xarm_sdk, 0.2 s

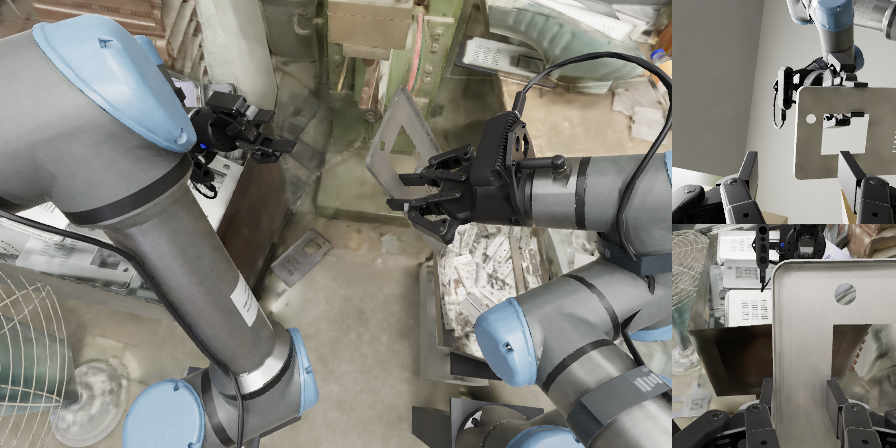R 331 -39 308, 24 81 -53, 96 -27 2, 37. L 408 146 327, -29 -88 38, -12 -36 -93, 57. Camera 72 -2 761, 41 10 -91, 11 -99 -6
right.set_servo_cartesian([331.3, -39.2, 307.7, 177.7, -58.2, 76.0])
right.set_gripper_position(357)
left.set_servo_cartesian([408.1, 145.5, 326.8, -67.8, -0.2, 161.7])
left.set_gripper_position(549)

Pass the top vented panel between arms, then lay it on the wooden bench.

right.set_servo_cartesian([347.7, -110.5, 297.6, 175.8, -48.0, 80.5])
right.set_gripper_position(1)
left.set_servo_cartesian([415.2, 167.4, 317.6, -67.9, -0.3, 161.8])
left.set_gripper_position(548)
